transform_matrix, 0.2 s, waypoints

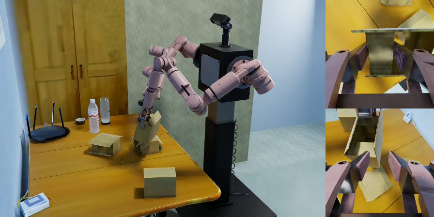R 413 12 298, 48 47 -74, 83 -52 20, 35. L 478 140 245, 19 -16 -97, -63 -78 0, 41. Camera 936 1676 911, -32 -88 -34, -94 34 0
right matrix: 0.289 0.830 0.477 0.413 0.711 -0.519 0.473 0.012 0.641 0.203 -0.740 0.298; gripper: 0.035
left matrix: 0.757 -0.626 0.189 0.478 -0.606 -0.780 -0.156 0.140 0.245 0.004 -0.970 0.245; gripper: 0.041

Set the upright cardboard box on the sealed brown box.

right matrix: 0.231 0.890 0.393 0.411 0.718 -0.428 0.549 -0.030 0.657 0.155 -0.738 0.248; gripper: 0.046
left matrix: 0.846 -0.496 0.194 0.476 -0.478 -0.868 -0.136 0.162 0.236 0.022 -0.971 0.251; gripper: 0.037
